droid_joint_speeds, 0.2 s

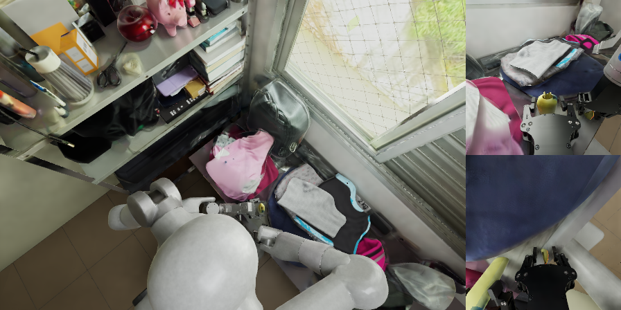R joints 84 11 -144 -108 -136 -40 -9, 213 -85 16, 0 0 -100, -81 -58 0, 35. L joints 31 18 31 -98 2 -7 -2, 284 7 74, 75 -56 -35, -60 -80 0, 58. Camera 119 25 1201, 20 24 -95, 76 -65 0

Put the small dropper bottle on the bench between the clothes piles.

[0.00, 0.00, 0.00, 0.00, 0.00, 0.00, 0.00, 0.48, 0.10, 0.06, -0.02, -0.15, 0.00, 0.03, 0.01, 0.16]
